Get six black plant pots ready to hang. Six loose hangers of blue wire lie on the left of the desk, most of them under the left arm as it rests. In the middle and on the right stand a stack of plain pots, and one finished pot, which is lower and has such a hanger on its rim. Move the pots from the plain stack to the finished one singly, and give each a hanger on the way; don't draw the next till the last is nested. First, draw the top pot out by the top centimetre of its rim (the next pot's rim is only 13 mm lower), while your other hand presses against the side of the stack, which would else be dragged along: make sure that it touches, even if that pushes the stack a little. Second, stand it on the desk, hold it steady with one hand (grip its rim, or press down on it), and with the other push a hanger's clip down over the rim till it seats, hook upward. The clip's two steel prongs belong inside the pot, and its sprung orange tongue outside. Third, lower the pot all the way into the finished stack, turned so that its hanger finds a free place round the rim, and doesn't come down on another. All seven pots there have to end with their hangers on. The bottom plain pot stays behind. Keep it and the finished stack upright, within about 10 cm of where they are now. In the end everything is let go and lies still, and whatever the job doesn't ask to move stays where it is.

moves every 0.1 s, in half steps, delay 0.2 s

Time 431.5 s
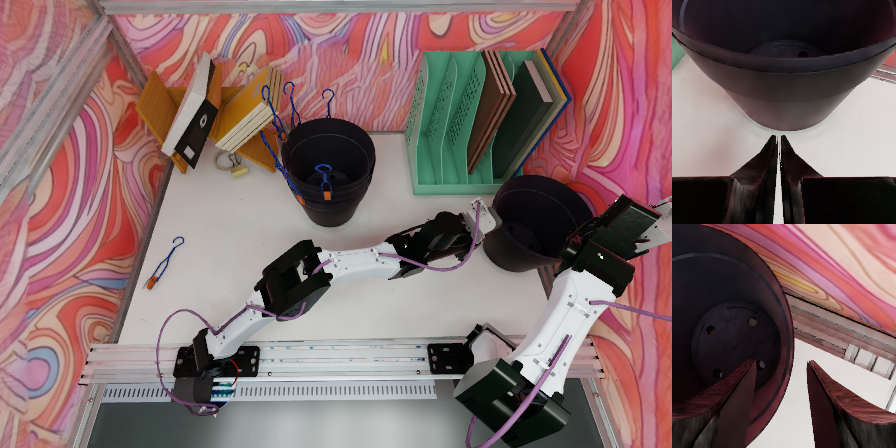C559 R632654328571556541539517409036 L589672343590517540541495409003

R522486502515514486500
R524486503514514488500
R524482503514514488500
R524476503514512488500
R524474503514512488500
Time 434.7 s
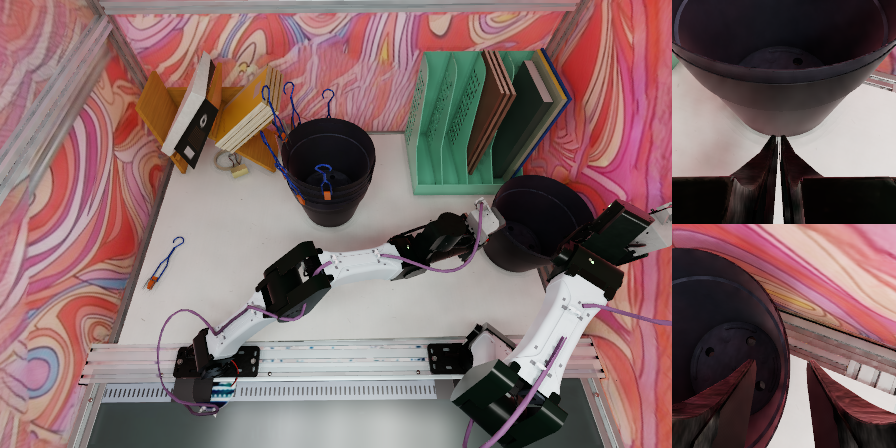C559 R635655329577550540535520408036 L590672343590516540541494409003

R507518511 L518506503
R507516511 L518508501
R505512510 L513506500
R504512507 L513506500
R502514507 L511506499
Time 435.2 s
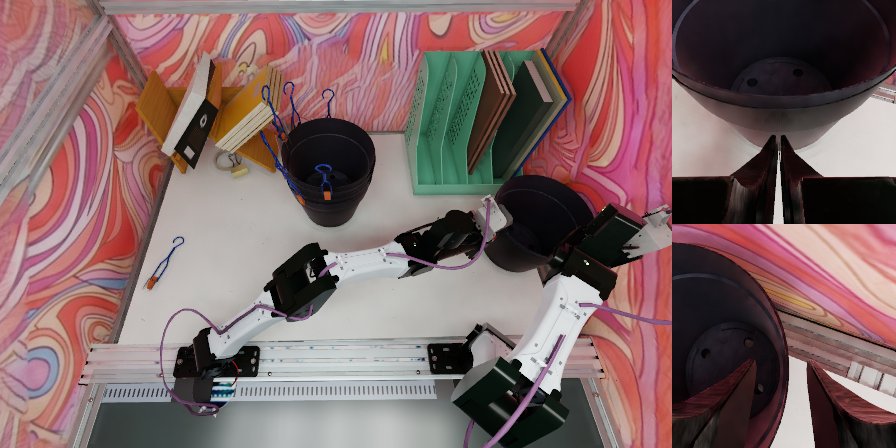C559 R635658329577550540535520408036 L595671344590516540541494409003

R503512505 L510504501
R503512505502500501493 L508506500
R502508507502500501493 L508506500
R502510507502500501494 L506504500
R501510504 L506504500
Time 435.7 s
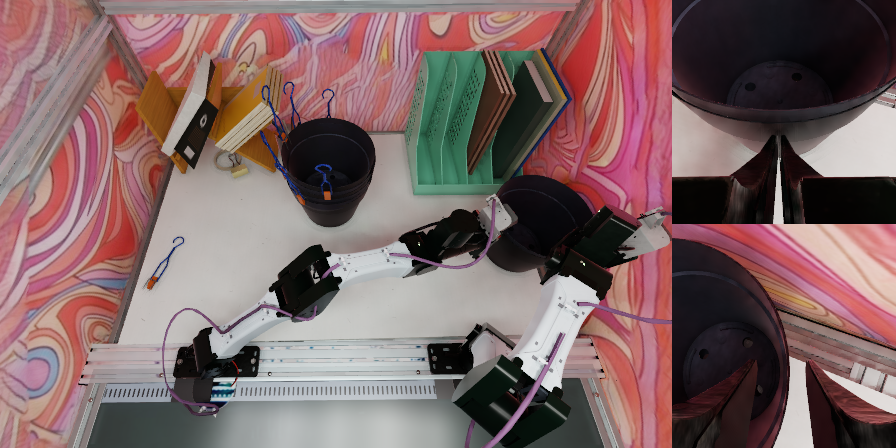C559 R636660330577550540535520408030 L597672345590516540541494409003

R501508504 L504504499
R501506504 L504504499
R501504504 L502504499
R501504504 L501504498
R501504504 L501504498
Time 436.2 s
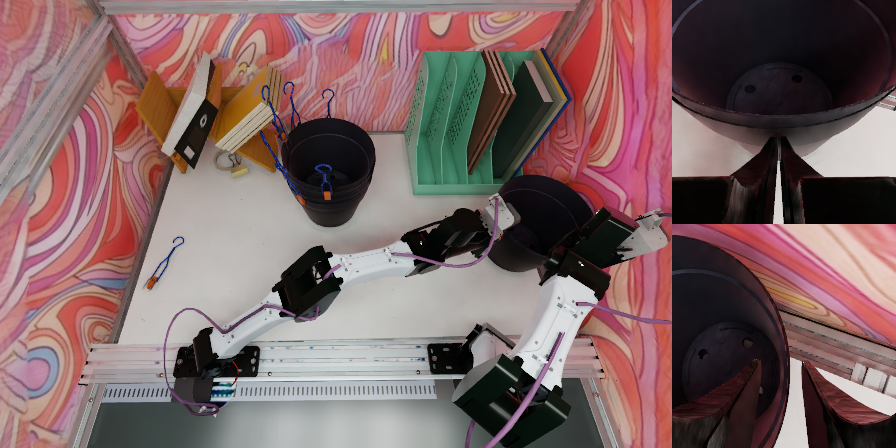C559 R636661330577550540535520408029 L598671345590516540541495409003

R499504504 L501504498
R499504504 L501504498
R499504504
R501504502
R501504502
R501504502 L501504498
hold
L501504498
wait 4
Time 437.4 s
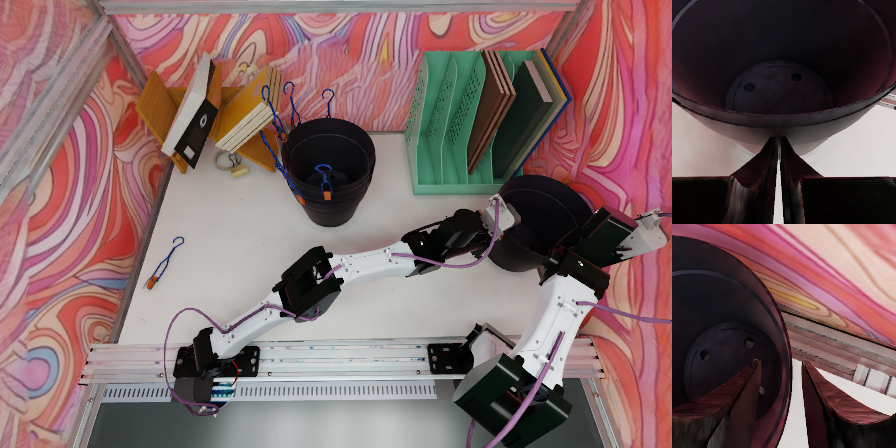C559 R636661331577550540535521408029 L598672345590517540541495409003

R500500500500500500472 L501498502
R500500500500500500472 L505498504
R500500500500500500483 L505498504
L503498503
R496502501 L502496501
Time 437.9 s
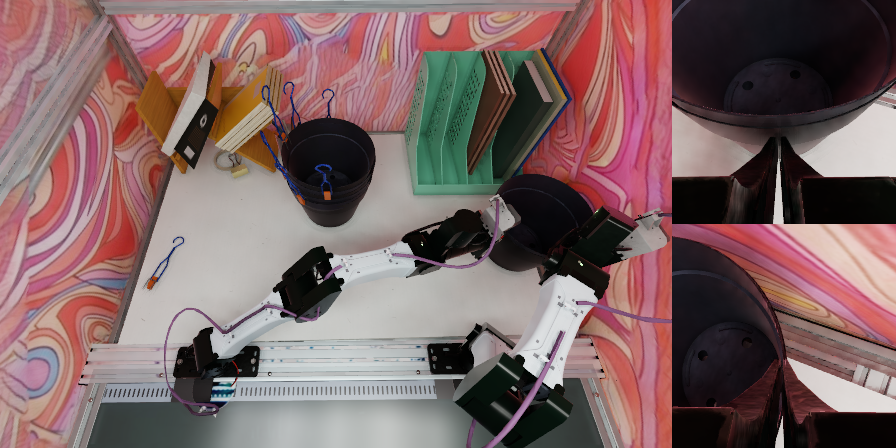C559 R636661330578549539534521408002 L598673345590517540541495409003

R496502501 L500496500
R496502501 L500496500
R496500501 L500494500
R496502501 L500494500
R496502501 L500494500
R496500501 L500496500
L500494500
R496500501 L500496500
R496502501 L500496500
R496502501 L500496500
L500494500
L500496500
L499496502
L500494500
L500494500
L499494502
L500494500
L500494500
L498494499
R496492501 L498494499
R496482499 L498494499
R494464498 L500494500
R492448500 L500494500
R489426501 L501494502
R491412503502498499499 L501494502
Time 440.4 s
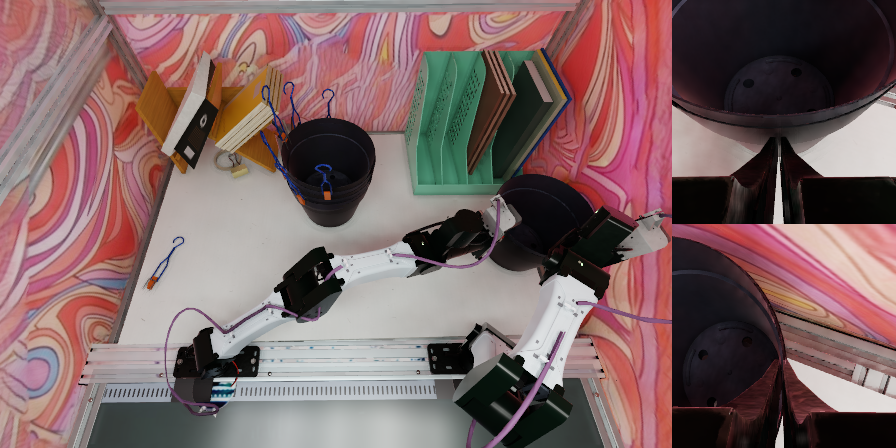C559 R636660330578550539533520408002 L598673345590518540541495409003

R489402503506496495499 L503492503
R489396501506496493499 L504492501
R494414500506496493499 L503492503
R494410500507496492499 L503496503
R496408499505496489499
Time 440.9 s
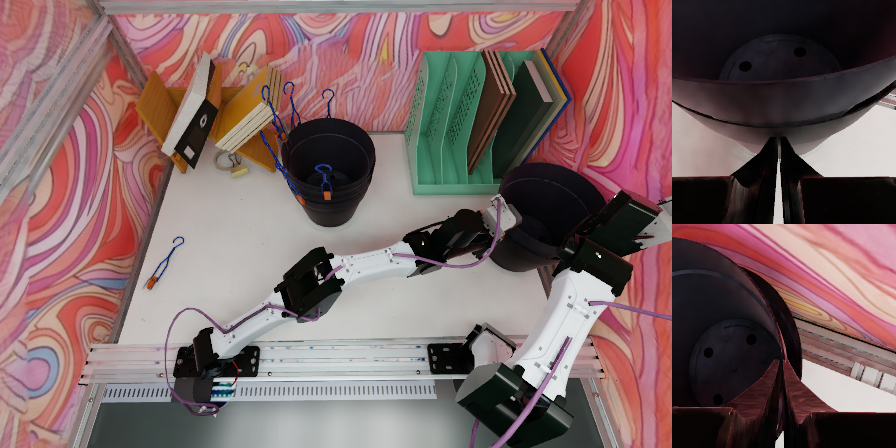C559 R633644330577548543537522410002 L598672345590517540541495409003

R499416498505496489499
R499406498508496486499
R499404498508496486499
R501400498511496484499
R502398499513498483499
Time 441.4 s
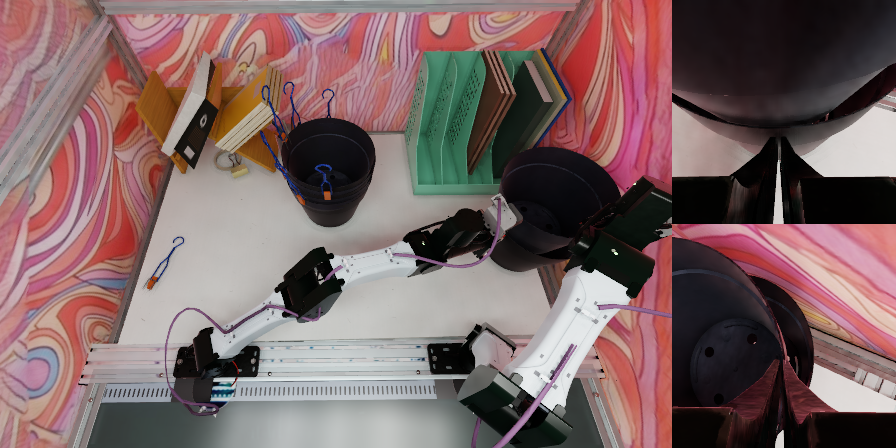C559 R631633330576545548542523412002 L599672345590517540541495409003

R502412499513498485499 L481504492
R502424499510500488499 L461504484
R501428498508498488499 L432504476498498501500
R498432501507496490499 L414468472
R500444500505496489499 L439408482505498483500
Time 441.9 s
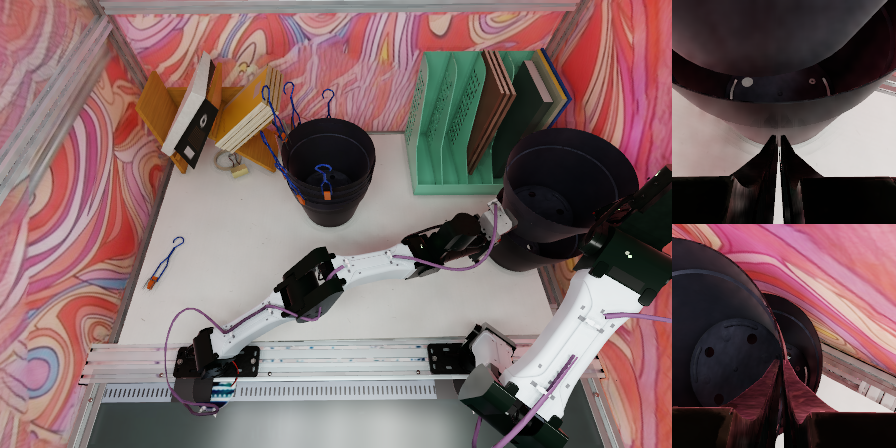C559 R628620329576537553547525415002 L594685343588527539542495409003

R495446503505494491499 L443370489507498475500
R491444503505490491499 L437372494507496477500
R486438504505490491499 L417410490502496488500
R482438505507486490499 L408436487497496497500
R479442508505486489499 L404446492496496499500
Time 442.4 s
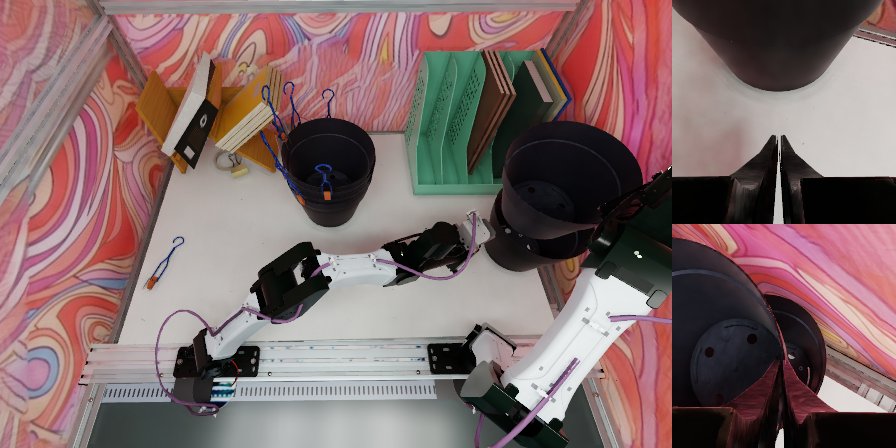C559 R626615329573536558552524418002 L581680338588528539542494410003

R474446509505482491499 L396454498493494502500
R481452507505486491499 L417456505496494501500
R481454509505486491499 L415460504495494503500
R476458510503484490499 L411470498492496506500
R469456512503480490499 L392488493488496513500
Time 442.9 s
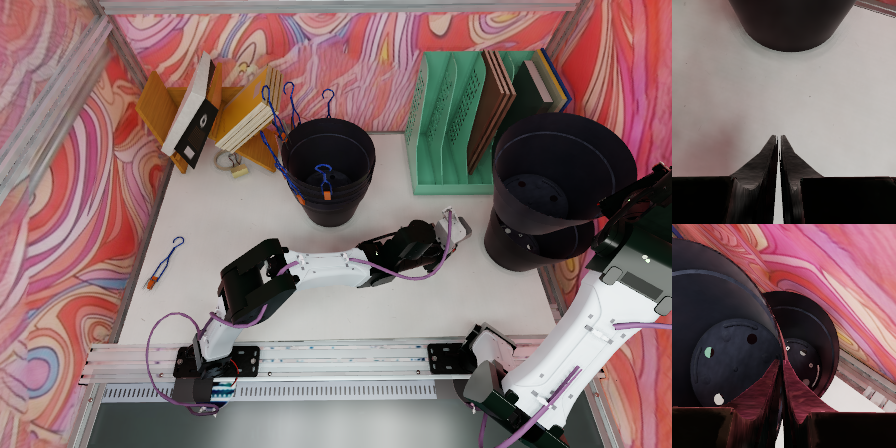C559 R621610330567535565561523424002 L567675337585532541545493411003

R476456510505484491499 L409486496490496512500
R474460511504482493499 L409482496491496510500
R469466514502480492499 L406486493490498512500
R462466516502476492499 L389498488487498517500
R471466514504480493499 L407496491488498513500
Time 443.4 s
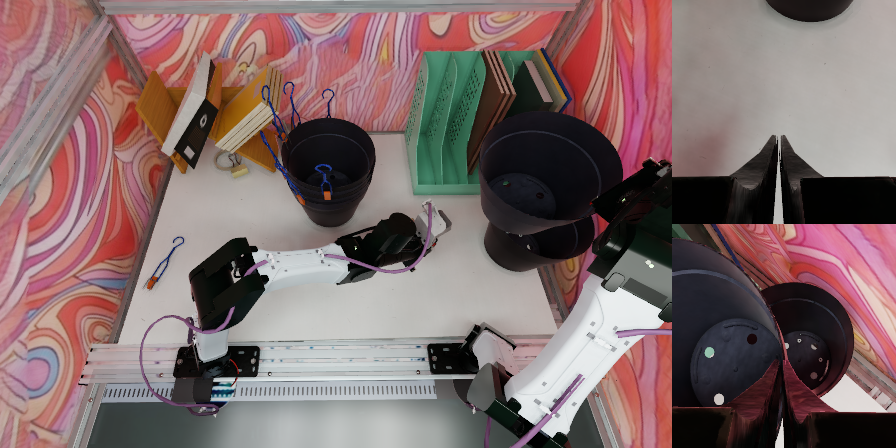C559 R614607332559535573571522433002 L553675337581541542549492413003

R469470512504480493499 L407494491488496513540
R466472515502478492499 L403500488488496513540
R455474518502472492499 L388510483484496518540
R467470513504478493499 L406506487487498515518
R469472514504478493499 L406502487487498515513
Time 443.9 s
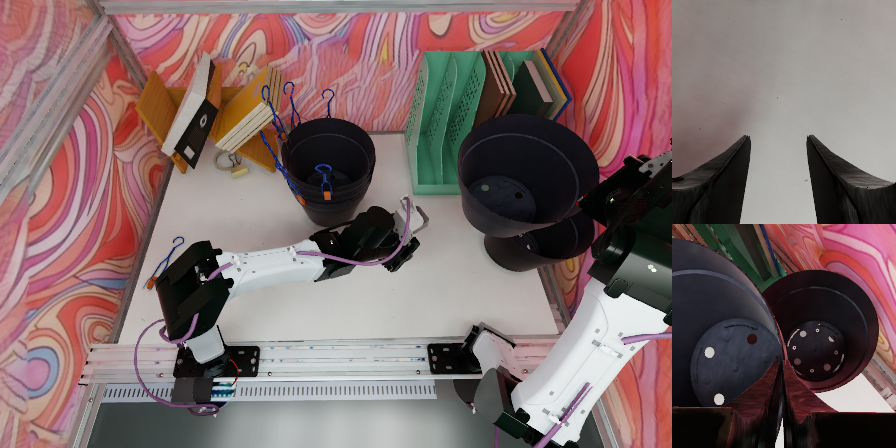C559 R605607334545537581581520445002 L537674337576550542553491415045

R465476513504476493499 L403506483487498515500
R456478516504472493499 L387516481485496521500
R466478515506478493499 L405514484489498517500
R465482513506478493499 L405512484489498517500
R465484513506478493499 L401516481489500517500
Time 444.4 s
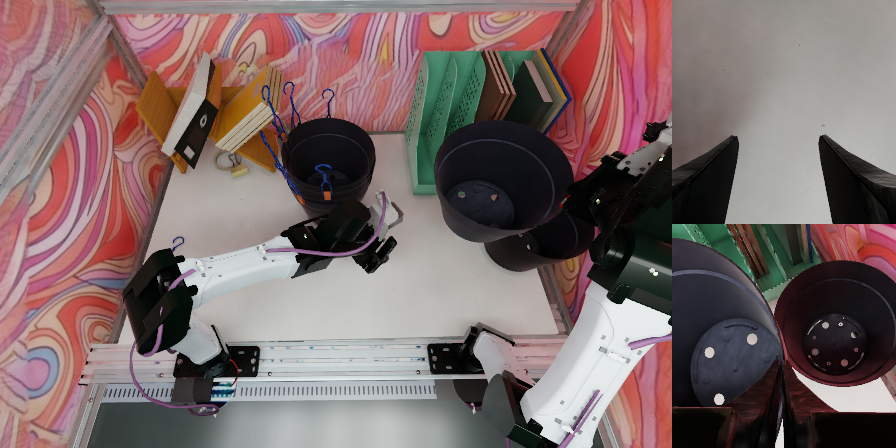C559 R597608336530539587590518460002 L522673337569559542558489419058

R456492514504472495499 L385522480485498521500
R466494515504478495499 L403518482489500517500
R468504516501478496499 L406516478489500517500
R464508516501476496499 L403520475488502519500
R457508517501472496499 L387526473485500523500
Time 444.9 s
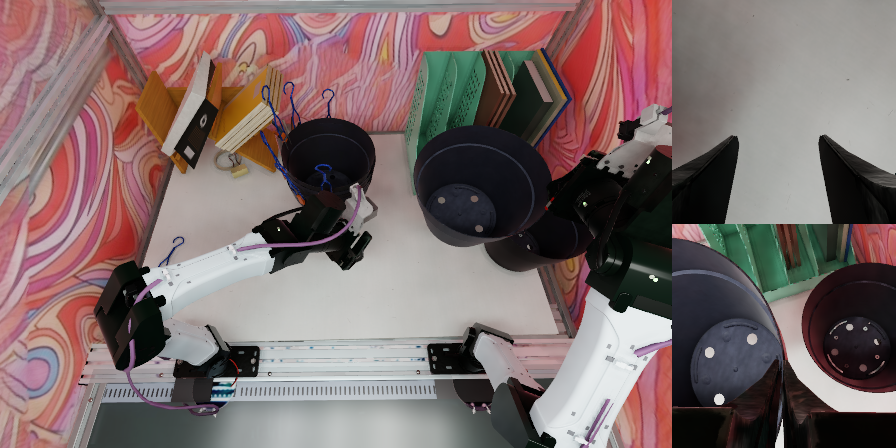C559 R589609337517539590595517475002 L508673338563566541562489423058

R468502516503478497499 L403522475488500519500
R466502517506478495499 L404520473488500519500
R463504518506476495499 L404524471486502519500
R454508520506472495499 L390526471485500523500
R468496522509478497499 L406524472486500519500
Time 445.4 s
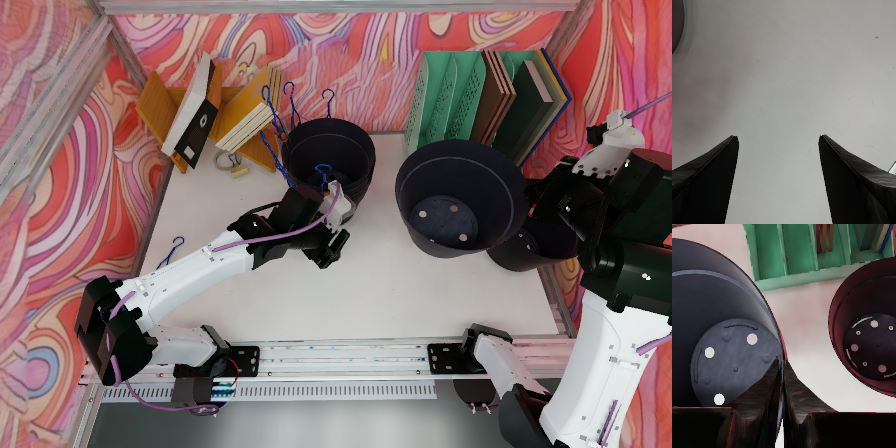C559 R581614338501543590598517491002 L493673338554574540567490426058

R468498524509478497499 L407524468486502519500
R464498523511476497499 L406524466484502518500
R453504524509470497499 L393526468484500520500
R462498522511476497499 L412522467485500516500
R462498522511478497499 L413520464484502518500
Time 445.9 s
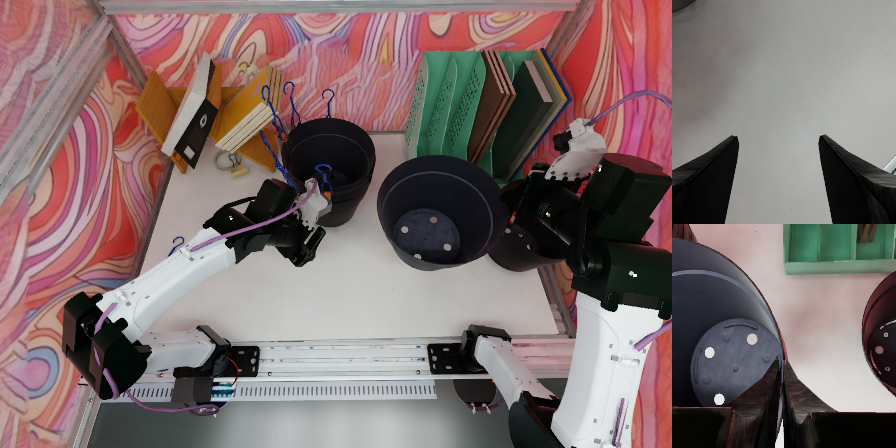C559 R573620339485546588598517508002 L477674339544581539572493431058

R460502523511476499499 L411520463482502518500
R451508523511472499499 L397518467482498520500
R463502525511478499499 L417512471485500514500
R462504524511478499499 L421506470485500514500
R458504523513476500499 L420500474485502514500
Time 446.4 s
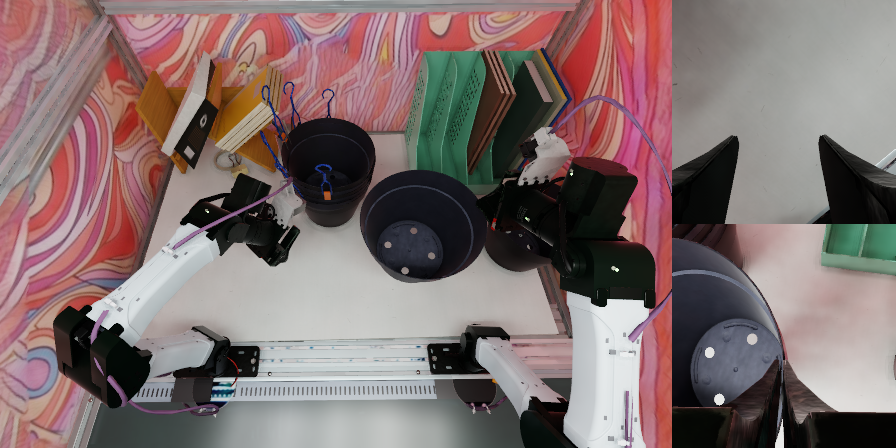C559 R564626340470548583595518524002 L460677338532588534578496438058

R447512524510470501499 L406498478485498514500
R458506521510476501499 L424496482488500511500
R460506523512478502499 L427502478484500512500
R459510525512478502499 L425504480481500513500
R451520525510474501499 L409502483478496517500
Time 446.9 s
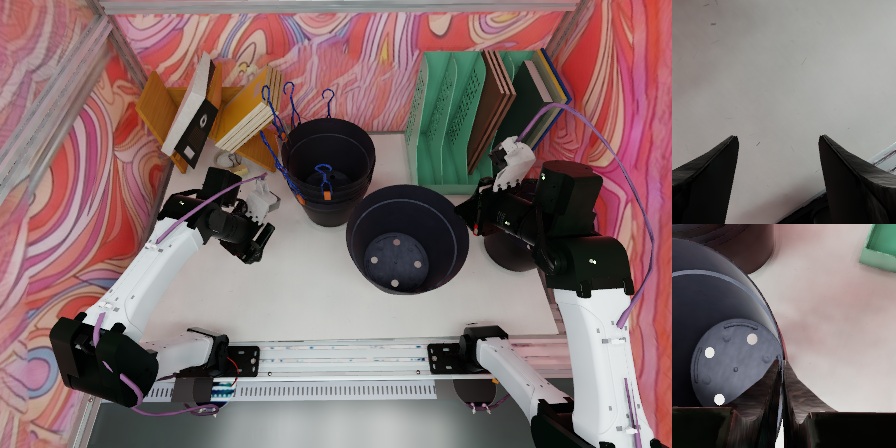C559 R556632341458548577590519538002 L446676338524592531582498443058

R462510522510480501499 L425504484481498513500
R464508523512482502499 L425504480480498513500
R463514525512482502499 L421504478480498513500
R458526523510478503499 L405502482476494516500
R467516521510482503499 L424502482480496513500
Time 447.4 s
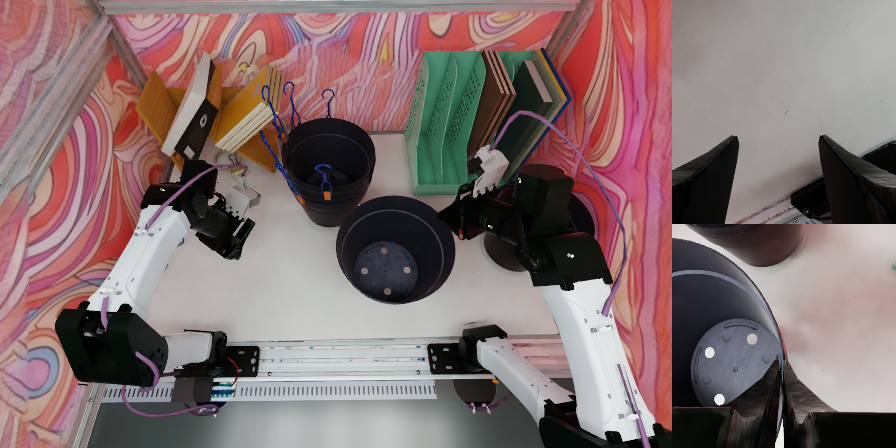C559 R549639341447549569584519550002 L432676339515596524586499449058

R472514523511486503499 L427504480478498512500
R474514524511488503499 L425504480478498512500
R470524522510488503499 L408502481476492512500
R477516520510490503499 L427502480478494510500
R481510521512492502499 L430504477477496508500
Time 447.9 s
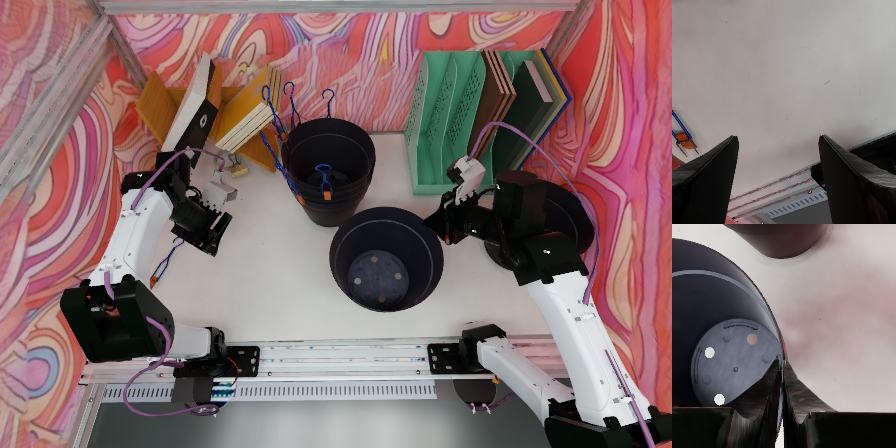C559 R544648342441550563579521558002 L415677342506598517590502457058

R485510521512494502499 L428506476477496508500
R484518520510494501499 L413506478474492509500
R488514519508496502499 L428506476477494508500
R490510518508498502499 L432510476477496508500
R494506519510498503499 L432512476477496506500
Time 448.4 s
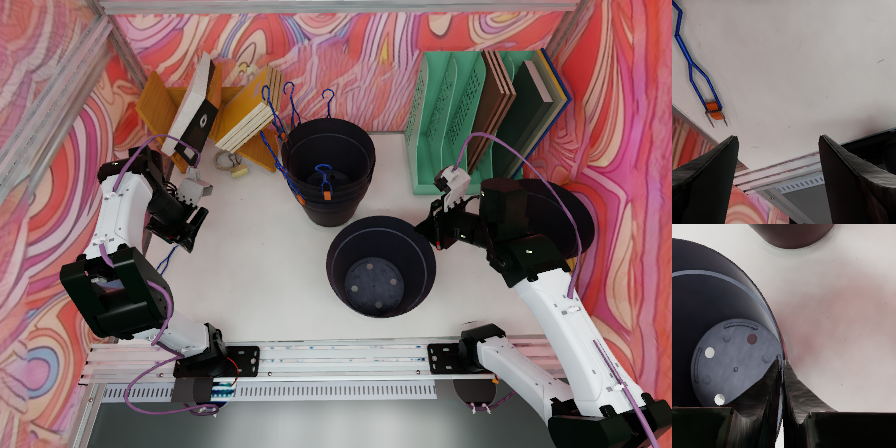C559 R541656342439552559577521561002 L399678344498600508594504466058

R495512517508498502499 L418516480475492505500
R495504515508500502499 L434514476478492504500
R497500516510500503499 L440524476478494504500
R497496516510500501499 L447528476480496503500
R497498516510500501499 L444530479482496503500
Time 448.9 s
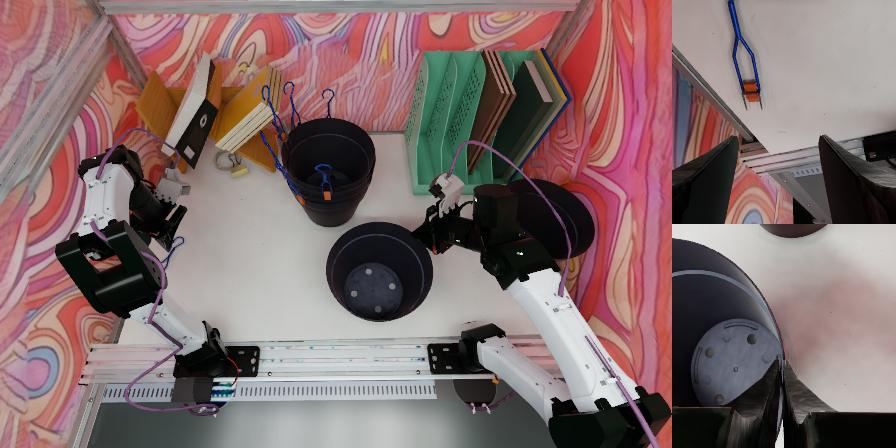C559 R541660342438553558576522561002 L386682345494600499596506472058

R497492516510500501499 L448538478483496501500
R497488516510500503499 L462540480487498502500
R497484516510500503499 L473536486489500501500
R497484516510500503499 L479532487491502502500
R495484515510500503499 L487524481492502500500
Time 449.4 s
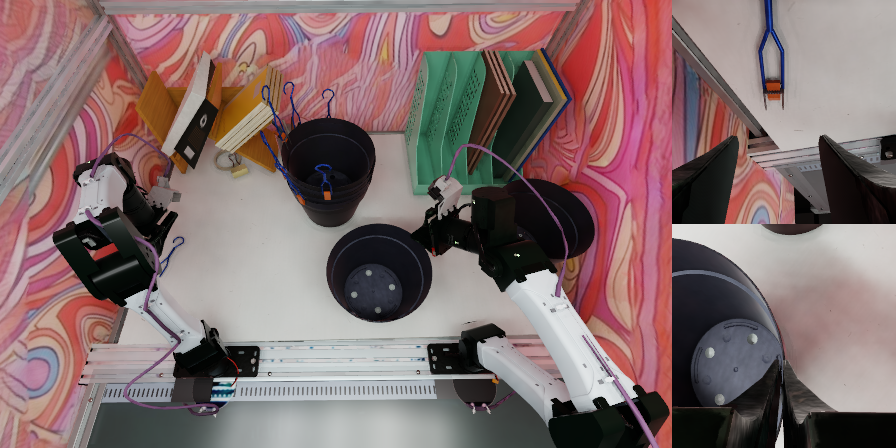C559 R541662342438553558576521561002 L377689345491599493597507476058

R496484513510500503499 L492522479492502498500
R498484514510500503499 L499522475492502498500
R498484514508500502499 L502526471491502495500
R498484514508500502499 L505532470489502495500
R496484513508500502499 L505532468487502494500
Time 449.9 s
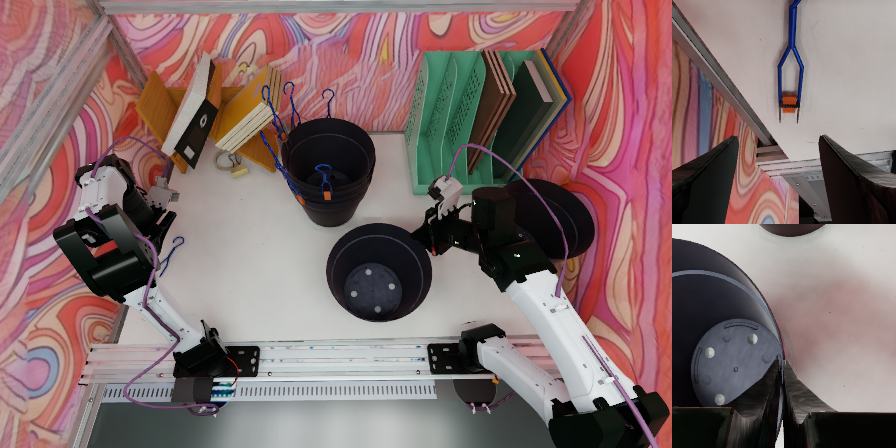C559 R541662342438552559576521561002 L375692347490599495597509477058

R496484513508500502499 L505534468487502494500
R498486514508500502499 L508528467487502494500
R498484514508500502499 L508522465487502494500
R498484514508500502499 L508516467487502494500
R498486514508500502499 L508516465487502494500
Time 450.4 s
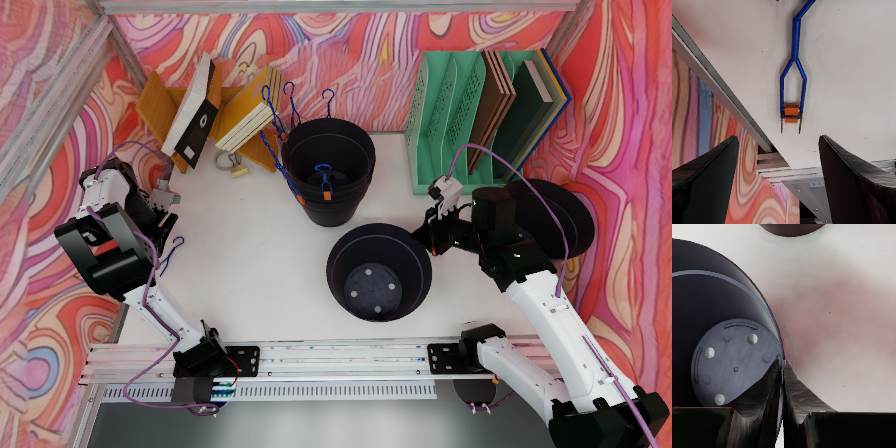C559 R541662342438552559576521561002 L374695347489599494597509477058

R496486513508500502499 L508516465488502492500
R496486513508500502499 L508514465488502492500
R498486514508500502499 L510514466488502492500
R498484514508500502499 L510514466487502494500
R498486514508500502499 L510514466487504494500
R498486514508500502499 L510514466487504494500
R498486514508500502499 L510514466488504492500
R498486514508500502499 L511514464488504492500
R496484513508500502499 L513514464488504492500
R496486513508500502499 L511514464488502492500
R497488511506500502499 L511514464487502494500
R499492510 L510514466487502494500
R500492508 L510514466487502494500
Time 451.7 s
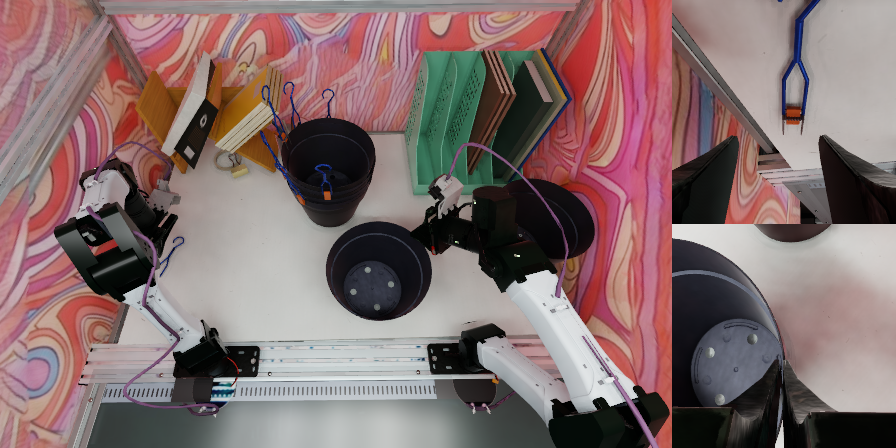C559 R541661343438551560576520562002 L374695347489599495597509477058

R500494508 L510514466488502492500
R498494506 L512512466488502492500
R498494506 L510512466488502492500
R498494506 L511512464487502494500
R500494506 L511512464487502494500
R500494506 L511512464487502494500
R498494506 L510512466488502492500
R498494506 L512514466488502492500
R498494506 L509510469489502495500
R500496506 L508508473489502495500
R500494506 L508508473489502495500
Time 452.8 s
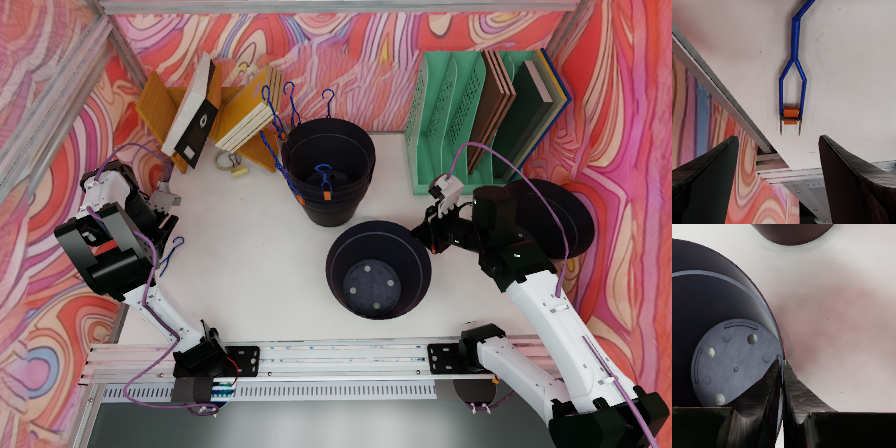C559 R540661343438550560576520562002 L374696346490599493597509477058

R498494506 L508506473491502495500
R498496506 L507506475491502495500
R498500506 L507518469485502495500
R500504506 L506528464478502498500
R499508504 L506540460471502500500
R499512504 L507546456468502501500
R499512502 L508544461472500502500
R501508504 L508540465477500501500
R501510504 L509536476485500502500
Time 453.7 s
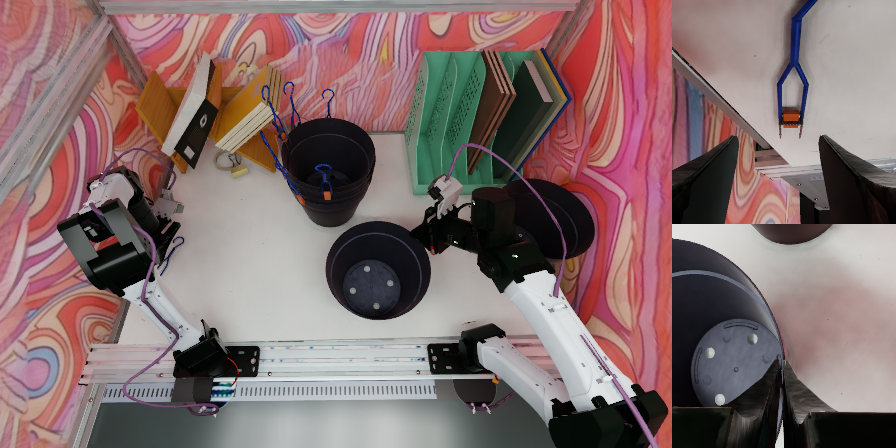C559 R540662344437550560576520562002 L373702342489598483597507476058

R501512502 L510534480487500500500
R502510501 L512526481490500499500
R502512501 L511524483492500498500
R502512499 L511522483492500498500
R502512499 L512518481492500498500
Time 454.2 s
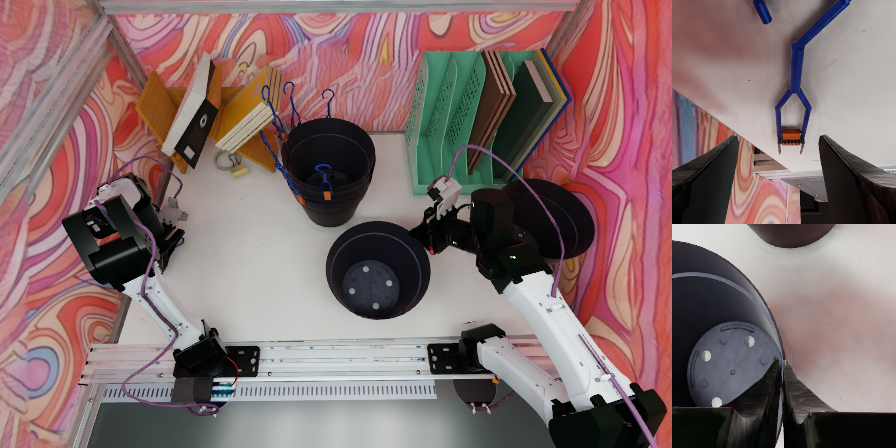C559 R540663344437549561575520563002 L373707342487597480597508476058

R502514499 L512518481490500497500
R501514496 L514518481490500497500
R501514496 L514522481491500495500
R503512497 L516524480491500495500
R503512497 L516520480493500496500
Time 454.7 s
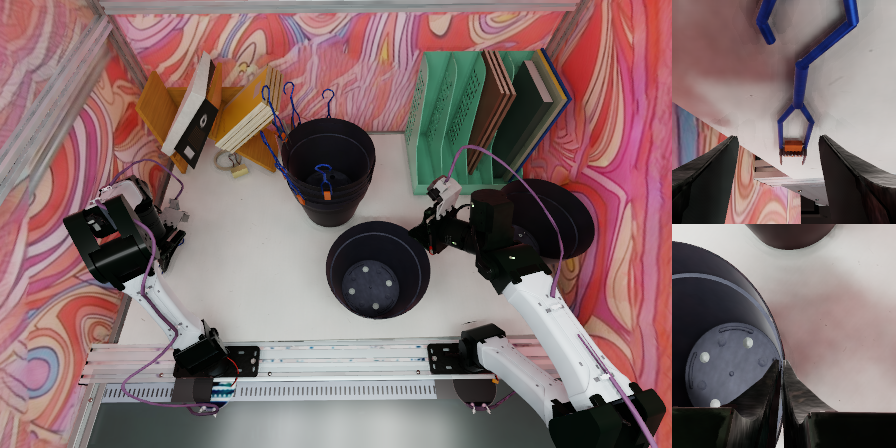C559 R540663344437548561575519563002 L372709342487597480597508476058

R503512497 L516514480493500496500
R503512497 L516510482493500496500
R503512497 L516510480491500495500
R503512497 L516510480491500495500
R503512497 L516510480491498495500
R503512497 L516510480491500495500
R503512497 L516510480491500495500
R503512497 L516510480493500496500
R503512497 L516510480493500496500
R503512497 L516510480491500495500
R503512497 L516510480491500495500
R503512497 L516510480491500495500
R503512497 L516510480491500495500
R501512496 L516510480491500495500
R503512497 L516510480491500495500
R503512497 L516510482493498496500
R503512497 L514510481493498496500
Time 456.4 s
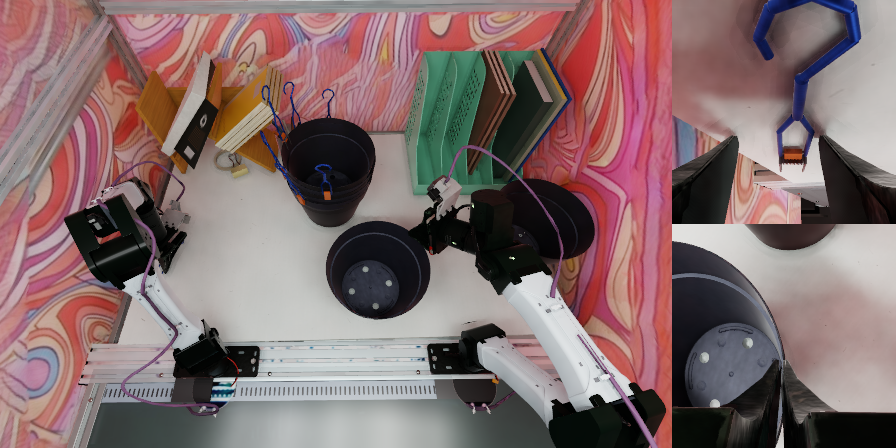C559 R540663344437548561575519563002 L373710342486597479596509475058

R503512497 L512510481493498494500
R503512497 L512510481493498494500
R503512497 L514510481493498494500
R503512497 L514510481493498494500
R503512497 L512510481493498494500
R505512497 L512510481493498494500
R503512497 L514510481493498494500
R503512497 L510506486495498496460
R501512496 L507504492497498497460
R503512497 L501500498500500500460
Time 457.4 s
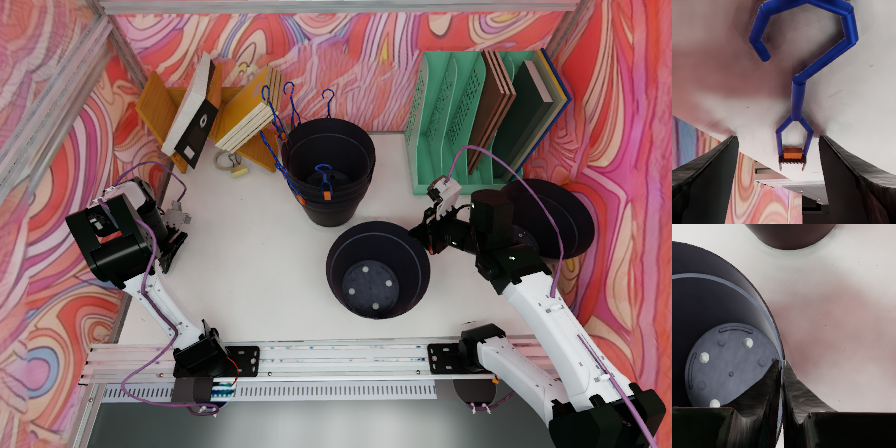C559 R540663344437548561575519563002 L373710341486597478596508475047

R503512497 L499500504502500501477
R503512497 L499500504502500501478
R503512497 L499500504502500499478
R503512497
R505512497
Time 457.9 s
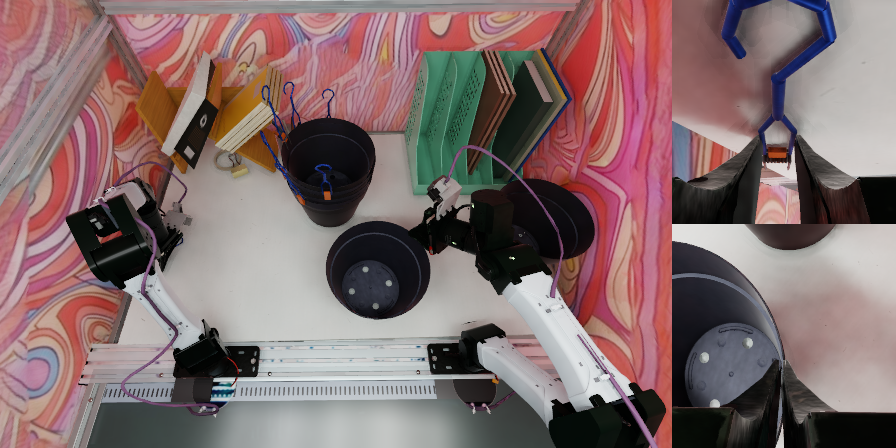C559 R540663344437548561575519563002 L373711341487597478596508475023

R503512497
R503512497
R503512497
R503512497
R503512497
R501512496
R503512497
R503512497
R503512497
R503512497
R503512497
R505512497
R503512497
R503512497
R503512497
R503512497
R503512497
R503512497
R503512497
R503512497
R503512497
R503512497
R503512497
R501510496 L501476498
R501506498498502499499 L503454497498500499490
R501504498 L514428494499498498490
R501502498500500500499 L525404485498496499490
L528412469494494498490
R500502500 L546404466496494501490
R500500500 L557402469499492502490
L563406471499490502490
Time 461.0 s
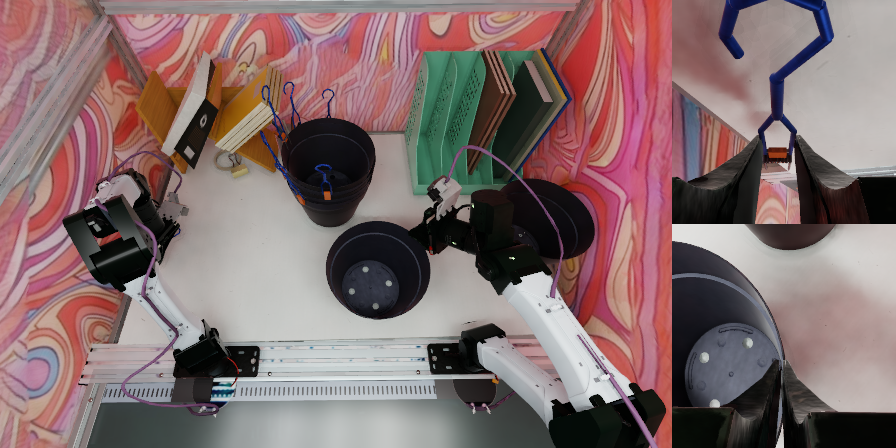C559 R540663344437548561575519563002 L375702344489598484597507476023

L571404471504488501490
L576408470506486502490
L580410470508484502490
L562430466501486502490
L565436465504486501490
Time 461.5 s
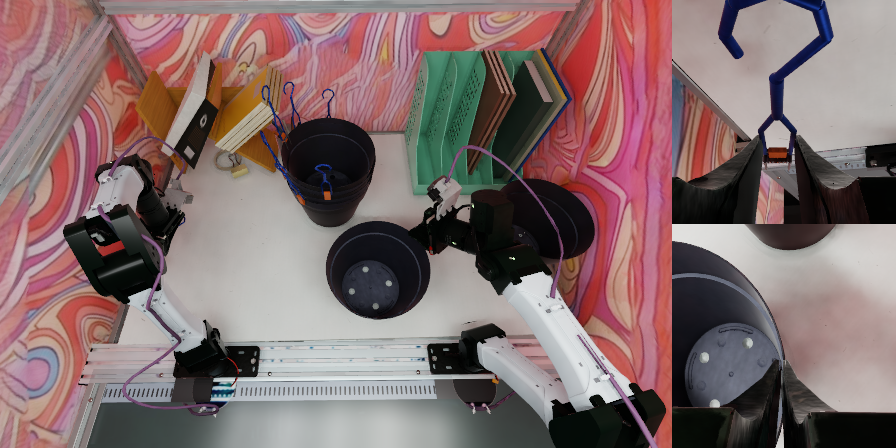C559 R540663344437548561575519563002 L387689346489599492597509479023

L567438466504484501490
L577432467508484502490
L564442467506488502490
L565444465508486502490
L565446465508484502490
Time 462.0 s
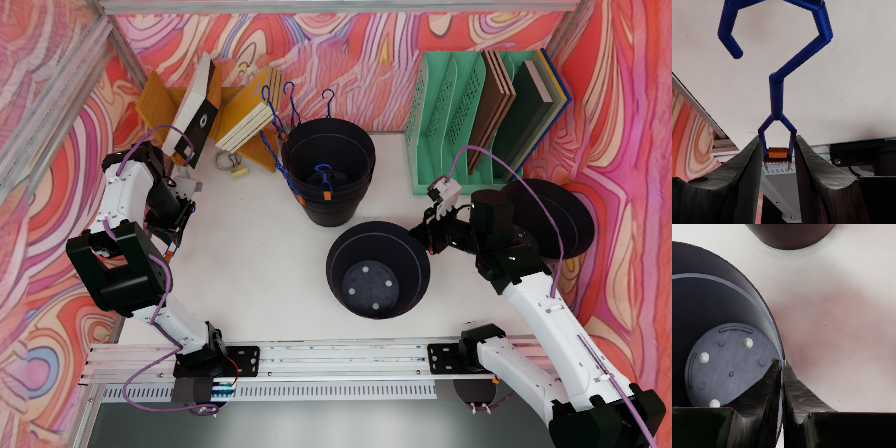C559 R540663344437548561575519563002 L399679347490600502598510482023

L575444466510482501490
L560454466508486502490
L558452465510484501490
L558452467512482502490
L570448469515482500490
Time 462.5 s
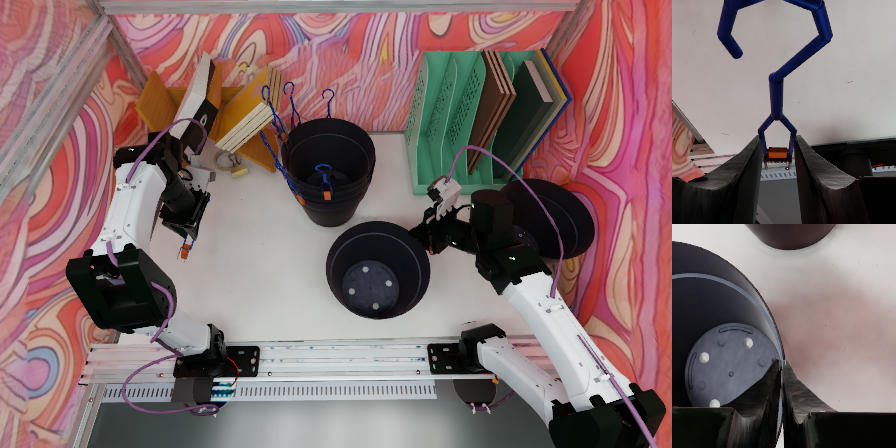C559 R540663344437548561575519563002 L412671347492599512598510486023

L555458470510486501490
L553456470513484500490
L554452474516482501490
L566444476521482500490
L548452479518484501490
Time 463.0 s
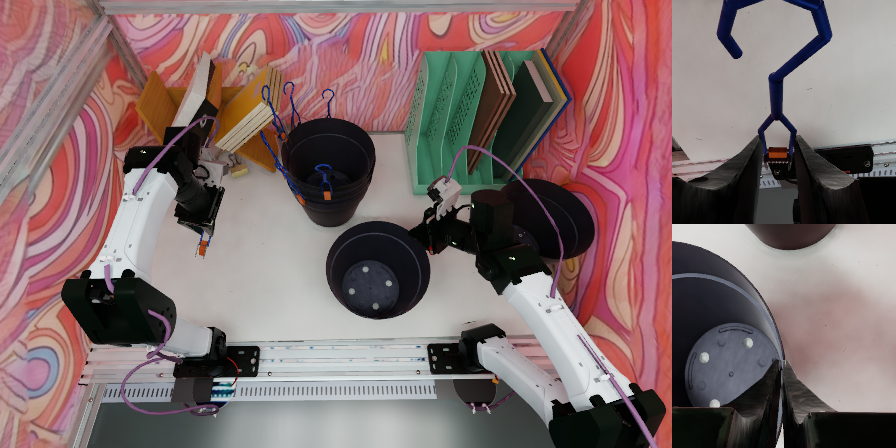C559 R540663344437548561575519563002 L424664346494598521599508490023

L542450479521480500490
L541452481521478500490
L556448486525480499490
L543454488523484501490
L538452491525480499490
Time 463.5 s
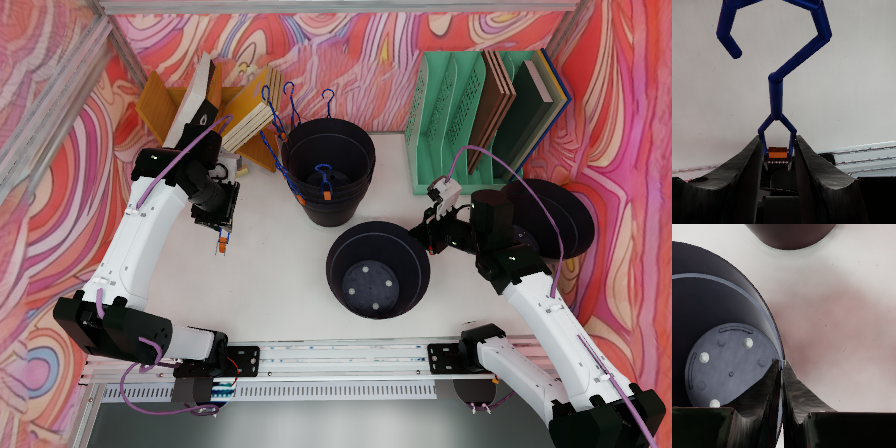C559 R540663344437548561575519563002 L439657345499595532600504492023

L537450496530476498490
L551444498534476498490
L537450501530480498490
L536448505533478495490
L536448506535476494490
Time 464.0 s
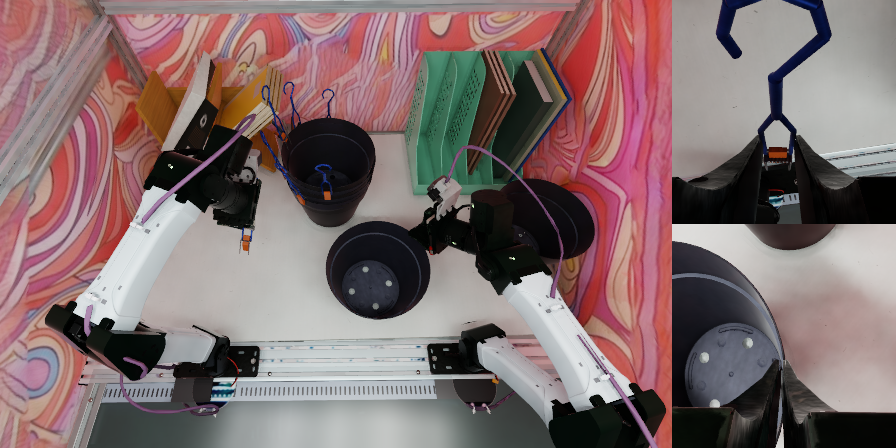C559 R540663344437548561575519563002 L453650342503590543600500492023

L550442507540476493490
L538448505533480493490
L536442513536476490490
L537442515536474490490
L550438513541474489490
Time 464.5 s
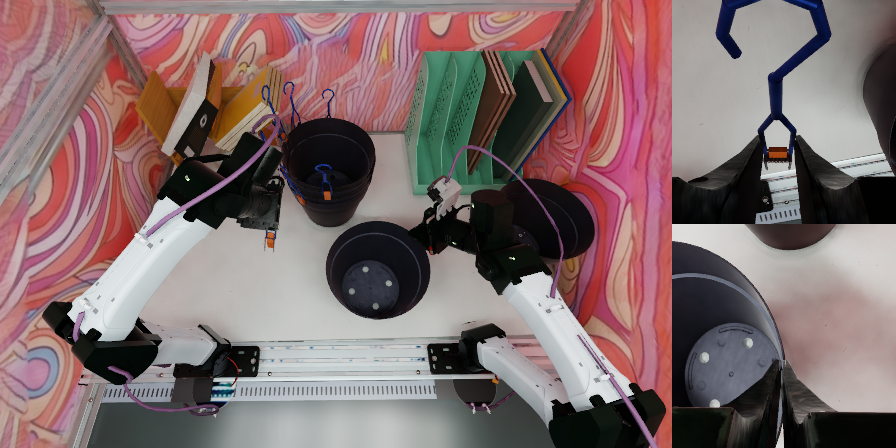C559 R540663344437548561575519563002 L465644341507584554600495494023

L540448514536478490490
L539454522536476490490
L542458527536474490490
L557452525539474489490
L548454523534478489490
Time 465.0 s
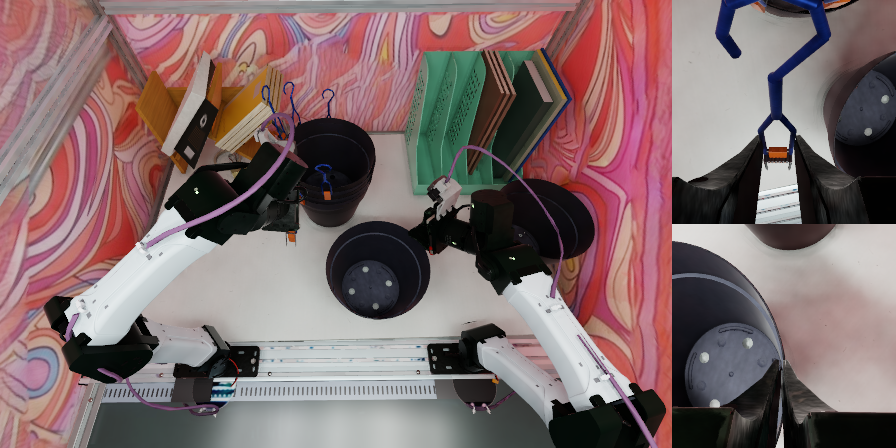C559 R540663344437548561575519563002 L477637340511574567599489496023

L546452528537474488490
L545452532537472488490
L559448532542472485490
L546456528535476487490
L545460538535474487490
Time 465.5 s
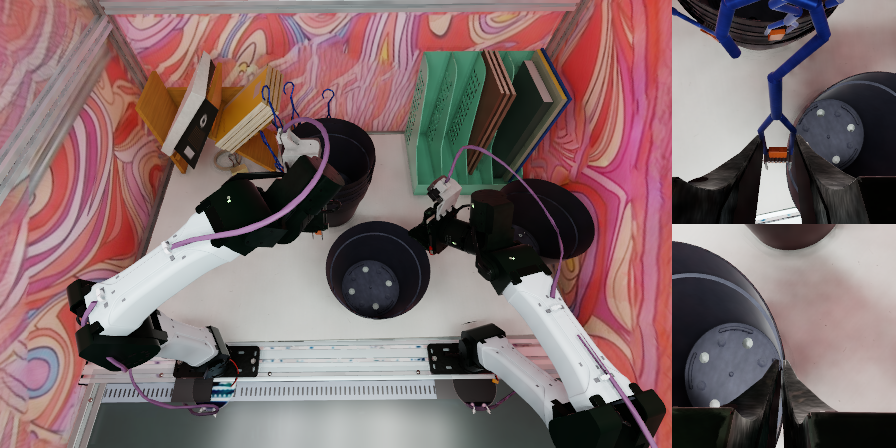C559 R540663344437548561575519563002 L492632340513563577599484496023

L545460547535470487490
L559458553539470487490
L544466542533474489490
L538478549530474490490
L532480560528474490490
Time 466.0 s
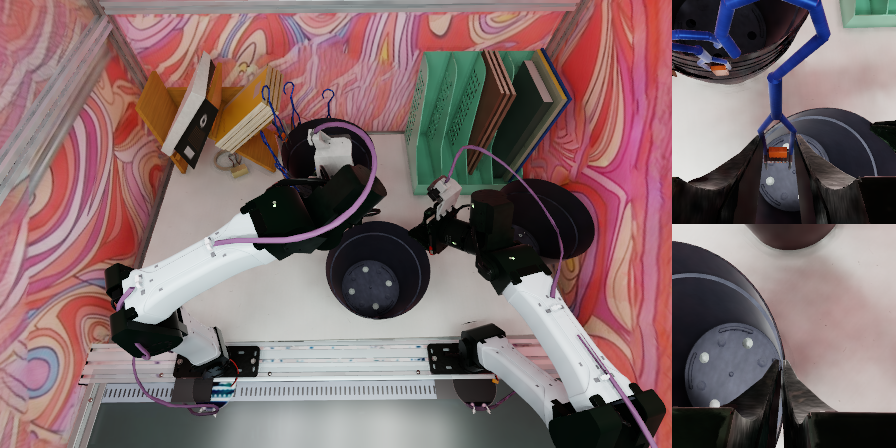C559 R540663344437548561575519563002 L506631345512552585598480498023

L533478564528474490490
L534498567525474495490
L529512565521476500490
L513506554518478501490
L501510546515480505490
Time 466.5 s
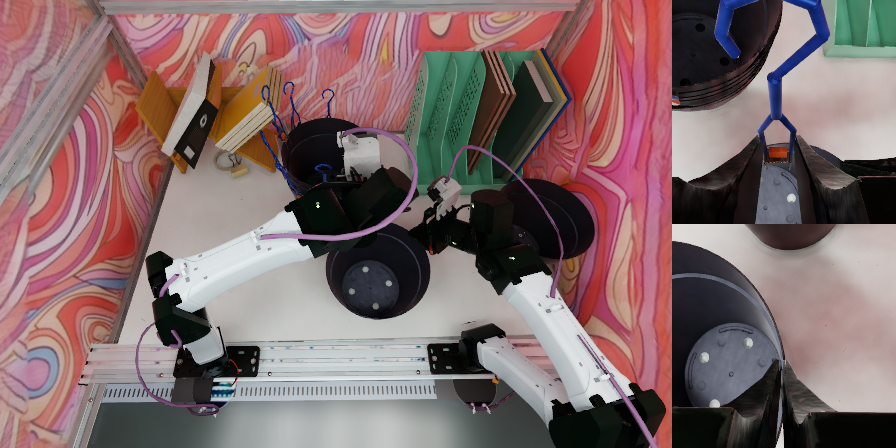C559 R540663344437548561575519563002 L517635352509545589597477502023

L491506537513482506490
L486506531512482508490
L481500528513482506490
L479502523512484508490
L476498518510484507490
